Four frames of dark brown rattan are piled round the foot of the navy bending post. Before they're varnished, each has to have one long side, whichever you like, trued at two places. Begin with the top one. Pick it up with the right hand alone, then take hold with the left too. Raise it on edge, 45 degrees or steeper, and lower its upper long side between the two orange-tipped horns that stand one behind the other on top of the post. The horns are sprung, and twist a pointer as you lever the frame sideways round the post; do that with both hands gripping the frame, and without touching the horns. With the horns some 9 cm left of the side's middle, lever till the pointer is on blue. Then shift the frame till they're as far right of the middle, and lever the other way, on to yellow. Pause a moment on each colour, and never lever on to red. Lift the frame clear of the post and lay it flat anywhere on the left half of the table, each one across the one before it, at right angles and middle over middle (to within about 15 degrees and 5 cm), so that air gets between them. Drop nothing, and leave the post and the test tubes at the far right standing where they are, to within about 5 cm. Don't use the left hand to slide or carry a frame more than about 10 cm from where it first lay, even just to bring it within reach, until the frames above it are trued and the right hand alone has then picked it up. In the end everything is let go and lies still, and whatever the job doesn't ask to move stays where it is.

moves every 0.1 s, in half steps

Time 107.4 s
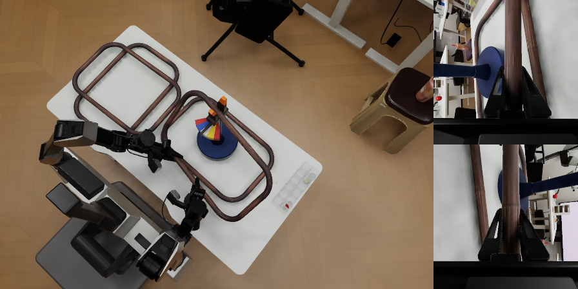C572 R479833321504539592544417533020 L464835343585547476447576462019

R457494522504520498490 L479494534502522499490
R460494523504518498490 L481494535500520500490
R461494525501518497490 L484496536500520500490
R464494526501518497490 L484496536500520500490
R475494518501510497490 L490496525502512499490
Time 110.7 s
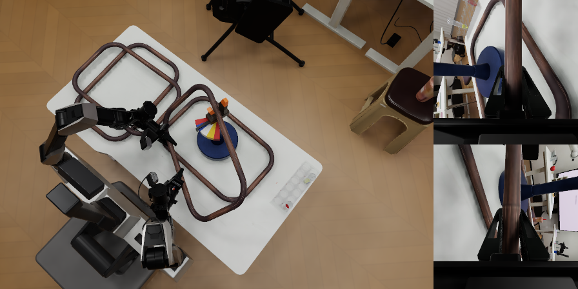C572 R466834330529540587549416522020 L458835355574547452438575478019

R537496467503476501490 L514500460502474499490
R548496462504472503490 L519500451502470499490
R553496462504472503490 L521500450502470499490
R553494466504474503490 L524500451502470499490
R554494468502474504490 L526500452502470499490
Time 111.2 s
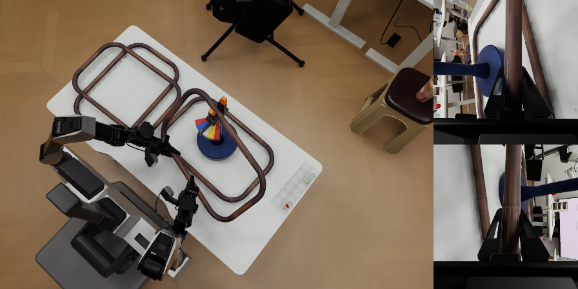C572 R476833322505539592542416533020 L463835345584548473445575463019

R557496471502474504490 L529498453501470497490
R553498482502474504490 L524500462502470499490
R544508490497472508490 L516508468501470502490
R504514514494478511490 L484512494502476504490
R469518532494486511490 L455514517502484504490
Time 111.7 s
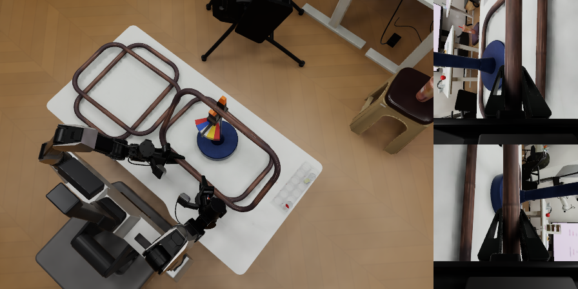C572 R485830323485535592531413538020 L466833341590544496460577451019

R440520542494490511490 L436514532501492506490
R431520541494494511490 L431514537501496506490
R442520527494496510490 L444516526
R442520527494496510490 L443516525
R436520532493496508490 L438514532
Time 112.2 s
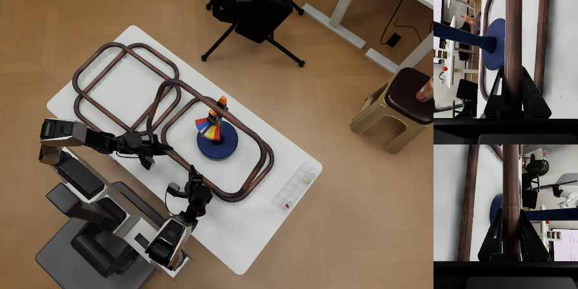C572 R473831334482535592530413539020 L454833351589545501461578450019

R441520525494496510490 L444514526
R448518522494496507490 L450512521500500504490
R452518520494496507490 L455512517
R458518518493498508490 L457516516
R464516513494498507490 L464512513
